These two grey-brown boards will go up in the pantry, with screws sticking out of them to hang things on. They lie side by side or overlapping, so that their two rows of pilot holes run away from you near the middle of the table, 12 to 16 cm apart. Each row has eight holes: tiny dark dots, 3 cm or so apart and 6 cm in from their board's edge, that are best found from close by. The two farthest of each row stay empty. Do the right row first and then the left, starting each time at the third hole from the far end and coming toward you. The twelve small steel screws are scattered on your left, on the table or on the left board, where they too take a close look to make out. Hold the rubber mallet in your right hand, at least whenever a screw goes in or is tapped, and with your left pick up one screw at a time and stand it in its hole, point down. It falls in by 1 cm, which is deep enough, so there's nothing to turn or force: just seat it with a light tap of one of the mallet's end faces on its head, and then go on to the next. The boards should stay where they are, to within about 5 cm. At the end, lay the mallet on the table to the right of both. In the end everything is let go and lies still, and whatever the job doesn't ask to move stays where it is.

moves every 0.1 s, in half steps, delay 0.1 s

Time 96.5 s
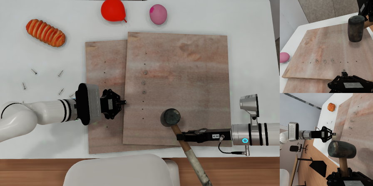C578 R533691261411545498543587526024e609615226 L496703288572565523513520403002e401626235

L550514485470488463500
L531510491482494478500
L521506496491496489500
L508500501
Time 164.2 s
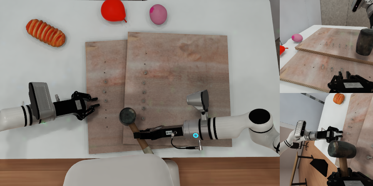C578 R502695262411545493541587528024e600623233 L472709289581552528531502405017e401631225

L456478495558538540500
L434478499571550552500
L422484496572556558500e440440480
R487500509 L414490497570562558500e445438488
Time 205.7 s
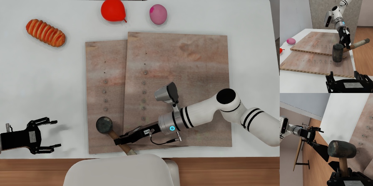C578 R488697257415545472534587536024e586626248 L447690262583552519522500403063e395626201

R523476510506504485490
R536474518508506479490
R563470531511508473490
R582470541513508469490
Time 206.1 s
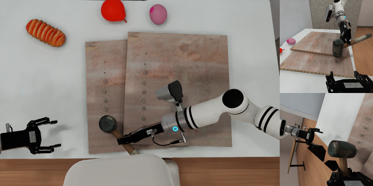C578 R492692258420554475545582535024e595617250 L447690262583552519522500403063e395626201

R605474551516510465490
R618476559516510465490
R634484564516510465490
R640486567516512465490
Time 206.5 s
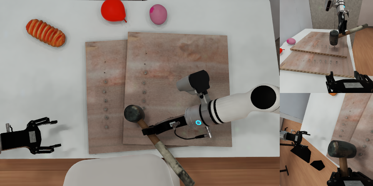C578 R512687265433572485564568536024e605596253 L447690262583552519522500403063e395626201

R644494566516512465490
R644496568516512465490
R646500566514514465490
R644502564516512467490
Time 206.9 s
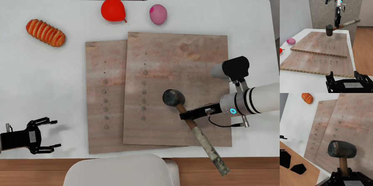C578 R540686277450587496581548535024e610579250 L447690262583552519522500403063e395626201

R640510563516514467490
R634514560516514467490
R622516559516512467490
R614516560518512468490
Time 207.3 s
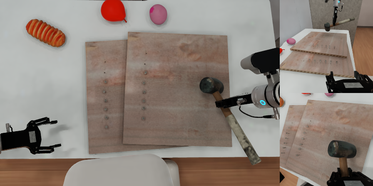C578 R568689287472596508592525529024e610571248 L447690262583552519522500403063e395626201

R601520555518510468490
R591522556517510470490
R571524552519506470490
R559526549519506470490
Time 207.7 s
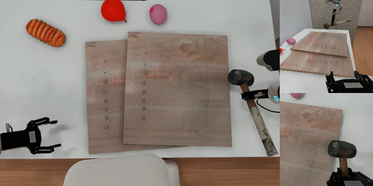C578 R590695294496598518599501517024e607570251 L447690262583552519522500403063e395626201

R542528543519500470490
R540536536518502468490
R543544513514506467490
R534546504513508469490
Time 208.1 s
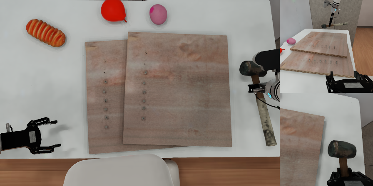C578 R600701302518594530597478508024e605578255 L447690262583552519522500403063e395626201

R518542504515508471490
R510542505515508471490
R502536504513506475490
R494530503510506481490
